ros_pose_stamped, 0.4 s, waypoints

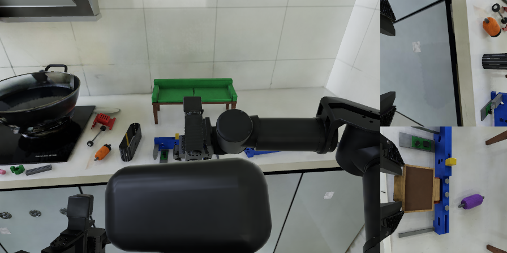R 526 -35 46, 61 -4 -79, -6 -100 0, 43. L 378 221 -58, 81 -13 -57, -16 -99 -1, 82. Camera -67 20 562, 83 -7 -55, -8 -100 0
right_pose: {position: {x: 0.5260, y: -0.0352, z: 0.0456}, orientation: {x: 0.947, y: -0.030, z: 0.320, w: 0.009}}
right_gripper: {position: 0.0432}
left_pose: {position: {x: 0.3782, y: 0.2214, z: -0.0584}, orientation: {x: 0.883, y: -0.071, z: 0.463, w: 0.035}}
left_gripper: {position: 0.0824}

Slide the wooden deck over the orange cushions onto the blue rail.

right_pose: {position: {x: 0.5334, y: -0.0365, z: 0.0448}, orientation: {x: 0.948, y: -0.023, z: 0.316, w: 0.009}}
right_gripper: {position: 0.0000}
